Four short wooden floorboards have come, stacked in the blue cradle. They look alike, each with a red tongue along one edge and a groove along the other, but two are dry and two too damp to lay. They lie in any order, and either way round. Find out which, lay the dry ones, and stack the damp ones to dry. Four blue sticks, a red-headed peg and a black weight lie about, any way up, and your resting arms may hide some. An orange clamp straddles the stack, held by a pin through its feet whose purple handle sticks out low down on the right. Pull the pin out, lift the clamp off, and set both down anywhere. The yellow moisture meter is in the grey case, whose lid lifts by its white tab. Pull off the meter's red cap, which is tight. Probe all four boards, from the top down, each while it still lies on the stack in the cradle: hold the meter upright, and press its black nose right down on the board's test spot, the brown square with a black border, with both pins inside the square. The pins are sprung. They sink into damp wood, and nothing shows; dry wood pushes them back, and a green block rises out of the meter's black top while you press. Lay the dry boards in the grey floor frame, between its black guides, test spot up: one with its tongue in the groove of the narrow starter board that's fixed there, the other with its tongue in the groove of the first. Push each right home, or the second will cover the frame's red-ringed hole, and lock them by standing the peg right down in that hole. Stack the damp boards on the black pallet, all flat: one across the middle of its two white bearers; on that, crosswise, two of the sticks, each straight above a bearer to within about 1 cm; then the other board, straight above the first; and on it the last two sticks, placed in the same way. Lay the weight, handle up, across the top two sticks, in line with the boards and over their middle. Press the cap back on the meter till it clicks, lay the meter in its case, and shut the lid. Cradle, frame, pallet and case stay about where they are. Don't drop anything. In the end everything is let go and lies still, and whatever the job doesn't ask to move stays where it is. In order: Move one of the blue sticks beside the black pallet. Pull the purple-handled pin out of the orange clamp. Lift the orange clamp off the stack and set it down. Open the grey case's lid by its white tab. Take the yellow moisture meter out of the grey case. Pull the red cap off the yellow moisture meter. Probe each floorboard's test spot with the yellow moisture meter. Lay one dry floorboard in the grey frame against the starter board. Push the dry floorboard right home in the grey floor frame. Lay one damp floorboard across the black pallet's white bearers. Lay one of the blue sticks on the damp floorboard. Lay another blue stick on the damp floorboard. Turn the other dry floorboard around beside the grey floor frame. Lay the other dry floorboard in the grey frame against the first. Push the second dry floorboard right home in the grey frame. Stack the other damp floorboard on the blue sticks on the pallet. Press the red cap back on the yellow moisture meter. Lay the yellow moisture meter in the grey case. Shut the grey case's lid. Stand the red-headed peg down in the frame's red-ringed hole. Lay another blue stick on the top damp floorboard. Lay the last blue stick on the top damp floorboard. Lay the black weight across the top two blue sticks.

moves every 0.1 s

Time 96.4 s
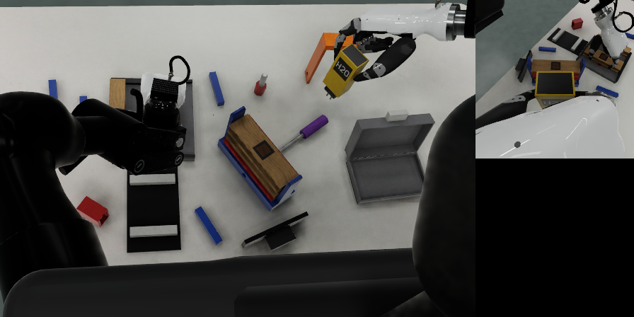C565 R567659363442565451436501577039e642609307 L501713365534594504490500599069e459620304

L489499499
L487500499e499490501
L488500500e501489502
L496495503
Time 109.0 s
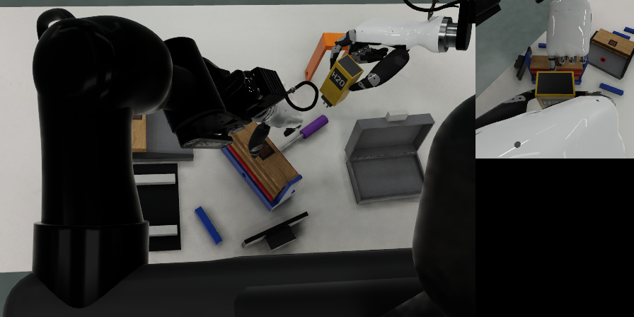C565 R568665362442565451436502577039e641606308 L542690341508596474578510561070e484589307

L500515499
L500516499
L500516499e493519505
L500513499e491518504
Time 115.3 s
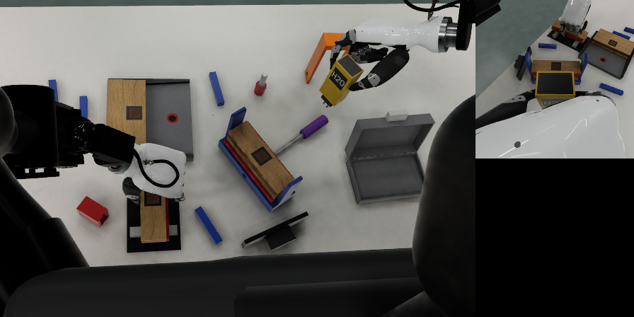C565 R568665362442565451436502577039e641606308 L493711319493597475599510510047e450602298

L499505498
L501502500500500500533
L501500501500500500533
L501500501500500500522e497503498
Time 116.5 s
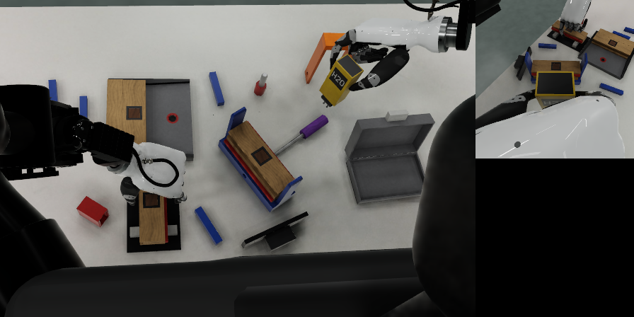C565 R568665362442565451436502577039e641606308 L493709318493596474599510510069e448601297

L500486501e491494491
L499488501e490496491
L497490500
L499493501
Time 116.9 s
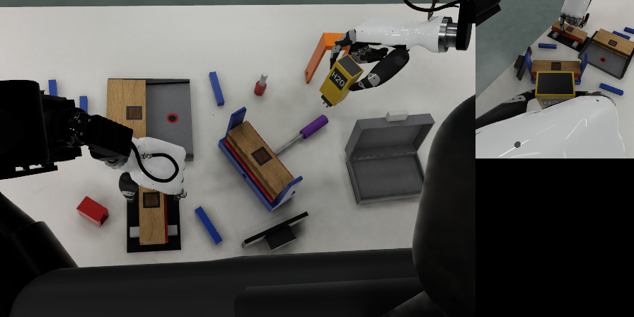C565 R568665362442565451436502577039e641606308 L493704319493596474599510510070e445599294

L501497501
hold
hold
hold
L503499507501498500500e501501501
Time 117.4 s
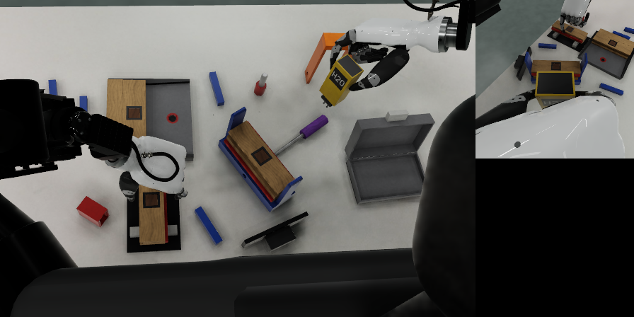C565 R568665362442565451436502577039e641606308 L493704319493596475599510510070e445598294

L511498525504492498500e503504504
L522496547508485495500e507509509
L530494565510478493500e512514512
L535490577510472491500e515519515
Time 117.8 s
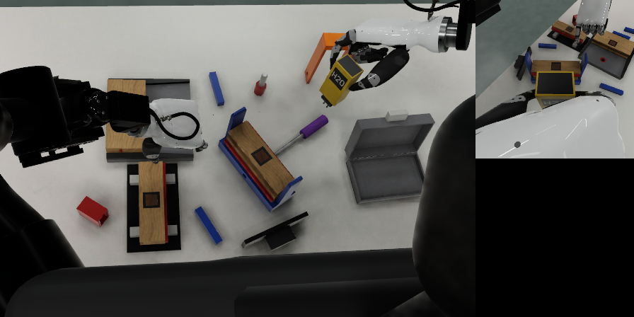C565 R568665362442565451436502577039e641606308 L503700343507599488592498539070e448603298

L534487582510467488500e518524516
L529486580508463486500e520527515
L521489572503460486500e522530514
L512496559497459485500e524531512
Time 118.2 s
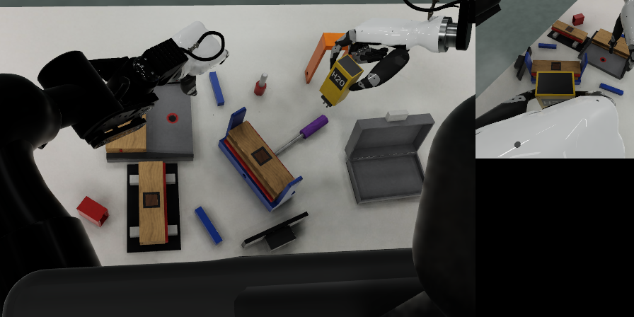C565 R568665362442565451436502577039e641606308 L513692378530595509552476582070e456613303

L504507542492459484500e524532509
L500518526488461485500e524531507
L499527508484465487500e523529504
L501531495483471488500e521526502
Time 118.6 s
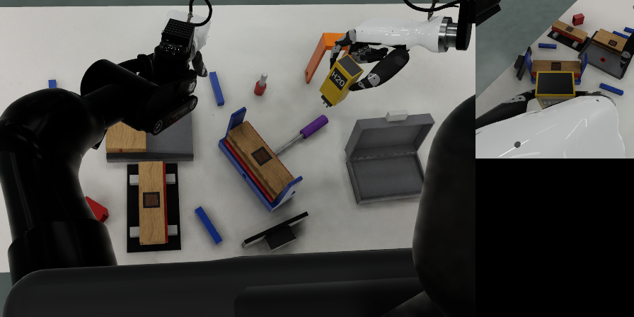C565 R568665362442565451436502577039e641606308 L512697389544589513495488599070e465624305

L503531487483477490500e518522500
L503526485486483493500e514516500
L504517489491491496500e509510500
L503507495496497498500e504505500
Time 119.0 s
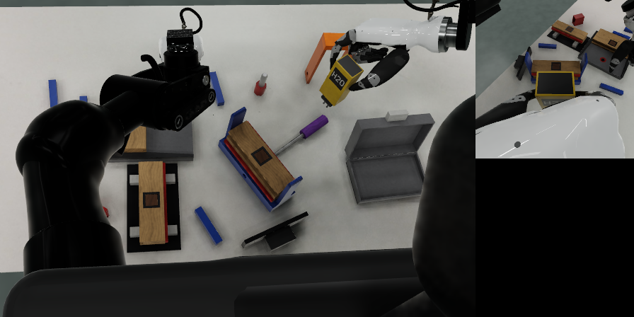C565 R568665362442565451436502577039e641606308 L512705385549587509473506596070e470630305

L502502498
L502501499
hold
hold
hold
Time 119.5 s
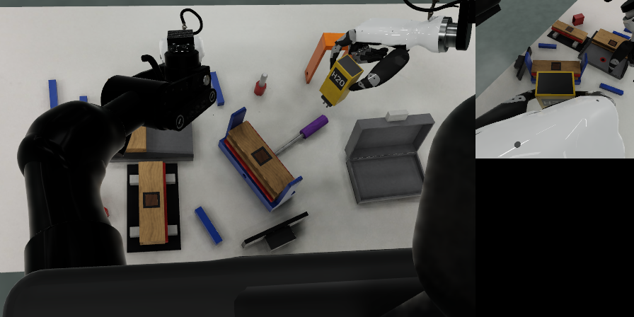C565 R568665362442565451436502577039e641606308 L513706384549587508473506596070e470630305

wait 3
L503502500500500500506
L505504501500500500506
L509506501500500500511
L512508501500501500510
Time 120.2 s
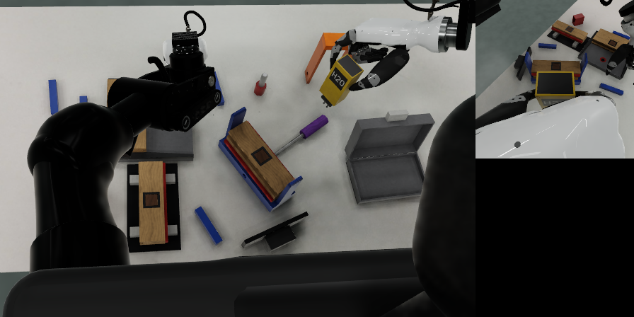C565 R568665362442565451436502577039e641606308 L515707385549587508472507596079e473632306

L511507500501501500505
L510508500501500501509
L510509500500500501509
L510508500500501500505
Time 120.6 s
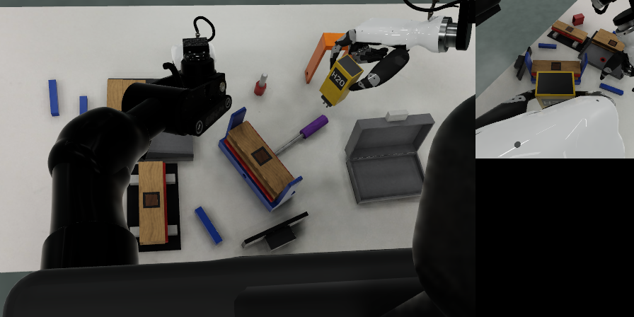C565 R568665362442565451436502577039e641606308 L518710385549587509472506596088e477634306

L506510500
L503513500e511503500
L502513499e512503500
L503508501
